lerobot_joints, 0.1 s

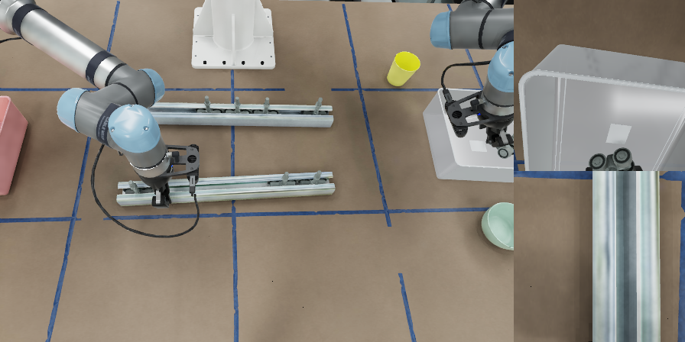R joints 40 -51 78 -79 116 -31, 538 -175 24, 0 0 -100, 100 3 0, 54. L joints -54 -94 -109 -75 -106 49, 448 634 135, -8 49 -87, -100 -9 4, 39. Camera 853 -6 814, -42 7 -91, 5 100 5
{"right_j1.pos": 39.7, "right_j2.pos": -50.6, "right_j3.pos": 77.7, "right_j4.pos": -78.7, "right_j5.pos": 116.0, "right_j6.pos": -30.7, "right_grip.pos": 62, "left_j1.pos": -54.2, "left_j2.pos": -94.0, "left_j3.pos": -109.3, "left_j4.pos": -74.6, "left_j5.pos": -106.2, "left_j6.pos": 49.3, "left_grip.pos": 45}

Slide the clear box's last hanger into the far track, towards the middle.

{"right_j1.pos": 39.7, "right_j2.pos": -50.6, "right_j3.pos": 77.7, "right_j4.pos": -78.7, "right_j5.pos": 116.0, "right_j6.pos": -30.7, "right_grip.pos": 16, "left_j1.pos": -59.7, "left_j2.pos": -93.7, "left_j3.pos": -102.8, "left_j4.pos": -69.7, "left_j5.pos": -107.0, "left_j6.pos": 42.9, "left_grip.pos": 44}
